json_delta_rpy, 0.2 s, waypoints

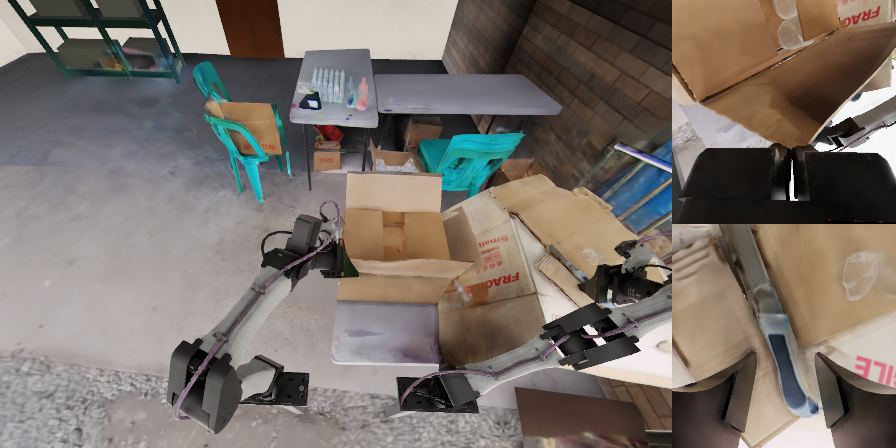R 258 -660 271, 76 10 -65, 18 -98 5, 60. L 254 6 305, 32 -78 -54, -35 -63 69, 0. Camera -93 44 958, 62 2 -79, 4 -100 0

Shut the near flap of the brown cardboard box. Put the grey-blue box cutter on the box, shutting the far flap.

{"right": {"position": {"x": 3.7, "y": 2.3, "z": -1.9}, "rotation": {"roll": -0.4, "pitch": 0.4, "yaw": -0.1}}, "left": {"position": {"x": 44.6, "y": 2.1, "z": 8.7}, "rotation": {"roll": 0.6, "pitch": 5.0, "yaw": -0.3}}}
